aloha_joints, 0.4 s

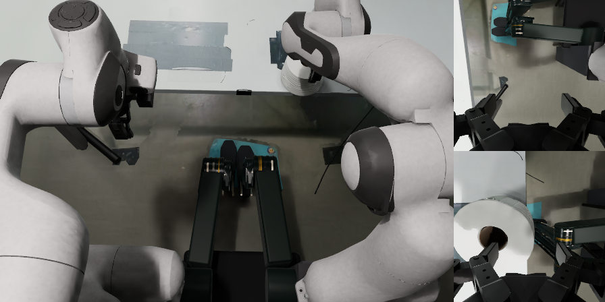R joints 7 12 -1 -115 0 127 51, 586 -189 143, -1 0 -100, -100 1 1, 76. L joints 1 -43 1 -144 1 102 45, 330 259 317, 2 1 -100, -100 -2 -2, 85. Camera -42 30 1063, 37 2 -93, 3 -100 -1
[0.015, -0.751, 0.016, -2.517, 0.013, 1.783, 0.782, 1.00, 0.116, 0.211, -0.009, -2.011, 0.002, 2.218, 0.893, 0.89]

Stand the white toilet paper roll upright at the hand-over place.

[0.015, -0.751, 0.016, -2.517, 0.013, 1.783, 0.782, 1.00, 0.115, 0.317, -0.008, -1.994, 0.003, 2.307, 0.891, 0.89]
